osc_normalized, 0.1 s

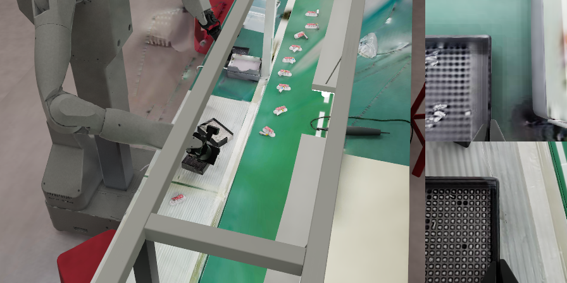R 568 -309 94, 12 55 -82, 98 -20 0, 3. L 475 462 36, 58 0 -82, 0 -100 1, 3. Base. Head 0 58. Camera 925 -1665 1517, -18 70 -69, 97 25 0

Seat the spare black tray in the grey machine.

[0.003, 0.032, 0.002, -0.004, 0.004, -0.012, 1.00, -0.030, -0.034, 0.023, -0.003, 0.015, -0.006, 1.00, 0.000, 0.000, 0.000, 0.000, 0.000]
